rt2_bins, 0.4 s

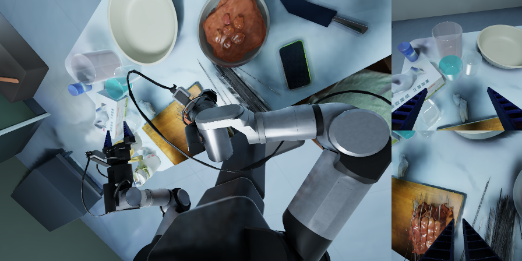R 347 -100 140, 33 36 -87, 29 -92 -27, 15. L 443 230 240, 83 -10 -56, -13 -99 -2, 103. Camera 392 -399 787, -19 51 -84, -60 -74 -32

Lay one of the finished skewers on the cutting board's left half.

0 108 170 127 138 141 97 220 128 128 128 128 128 128 0
